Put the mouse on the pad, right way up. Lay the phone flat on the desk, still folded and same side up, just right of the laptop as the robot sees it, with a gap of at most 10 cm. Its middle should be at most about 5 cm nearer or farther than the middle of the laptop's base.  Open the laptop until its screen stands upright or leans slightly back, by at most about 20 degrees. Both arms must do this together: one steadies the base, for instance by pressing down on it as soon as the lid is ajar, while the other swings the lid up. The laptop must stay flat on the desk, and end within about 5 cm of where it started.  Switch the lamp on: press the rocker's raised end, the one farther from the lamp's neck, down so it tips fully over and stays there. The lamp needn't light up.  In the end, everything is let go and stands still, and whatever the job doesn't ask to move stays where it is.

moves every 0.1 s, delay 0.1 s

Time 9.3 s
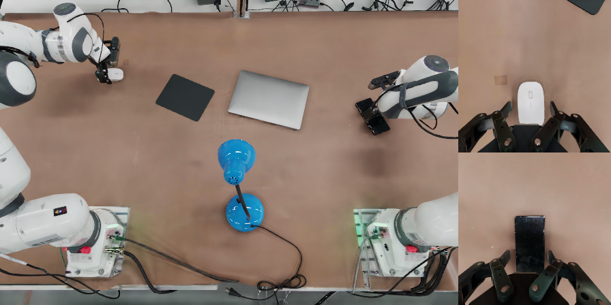C572 R640759366499600500594501535084e639600299 L364761420501600500506500400085e363626323

R496511511
R497511509
R499510506
R500506503
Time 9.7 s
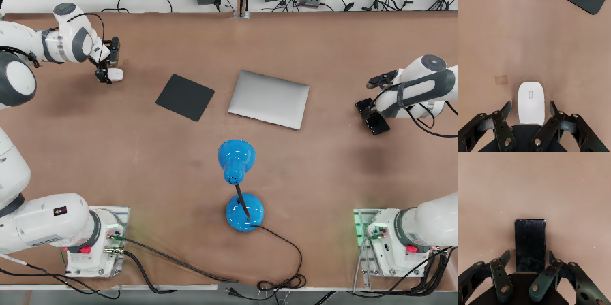C572 R639761368499600500594501535084e639602301 L364761420500600500506500400085e363626323

R501503502
hold
L501501499
L501501499
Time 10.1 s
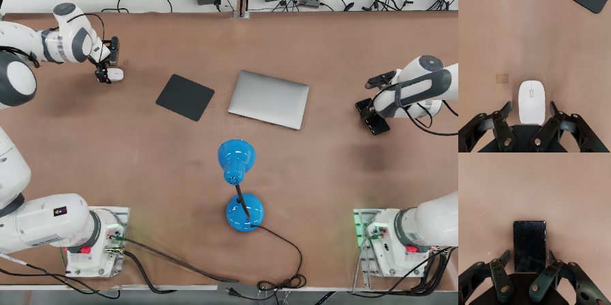C572 R639762369499600500594501535084e639603303 L364761421500600500507500400085e364626323

hold
hold
hold
hold
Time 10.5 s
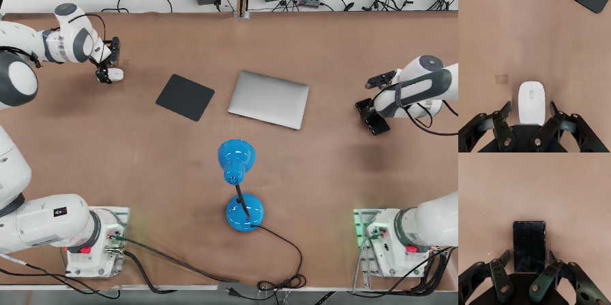C572 R640762369499600500594501535084e639603303 L364761421499600500507500400085e364626323

hold
hold
hold
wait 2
R500499499500499500460 L501499499500499499460
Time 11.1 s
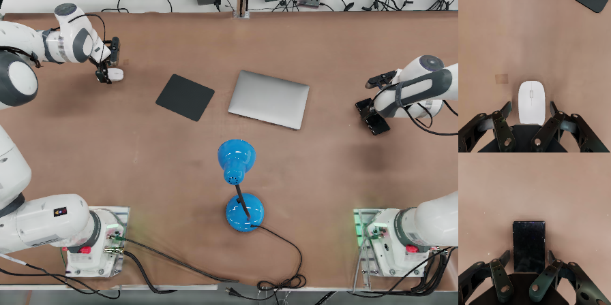C572 R640762369499600500594501535084e639603303 L364761421499600500507500400085e364626323

R500499499500499500460 L501499499500499499460
R500499499500499500460 L501499499500500499460
R501499499500499499460 L501499499500500499460
R501499499500499499460 L501500499500500499460
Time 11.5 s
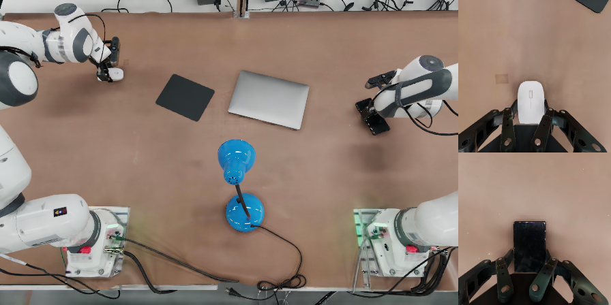C572 R639762369499600500594501535072e639603303 L364761421499600500507500400057e364626323

R501499499500500499460 L501499499500500499460
R501499499 L501499499500500499460
R501499499
R501499499
R501499499
hold
R501492499 L502492498
R501484499 L502484498
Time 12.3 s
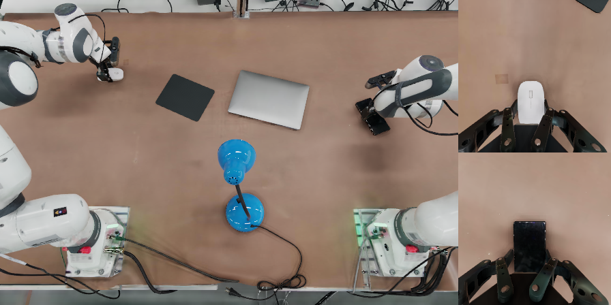C572 R639762369499600500594501535072e639603302 L364761421499600500507500400057e364626323

R493474502500503500490 L516479494
R486464505500506500490 L529474490
R486466503499506500490 L529477488
R479469506499509500490 L535480483
